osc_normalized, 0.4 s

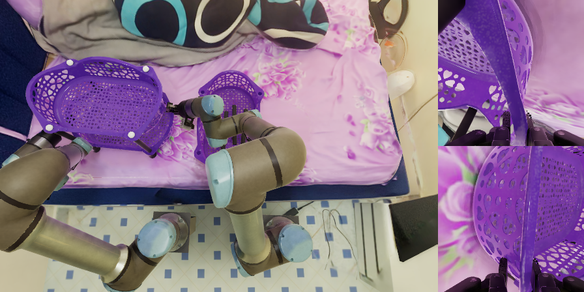R 524 260 106, 23 69 -69, 0 71 71, 27. L 472 715 114, 83 -10 -54, -11 94 -34, 16. Camera 101 12 1056, 27 2 -96, 3 -100 -2

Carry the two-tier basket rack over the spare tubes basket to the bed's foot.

[0.001, 0.001, 0.000, 0.005, -0.007, 0.006, 1.00, 0.007, -0.013, 0.003, -0.003, -0.005, -0.011, 1.00]
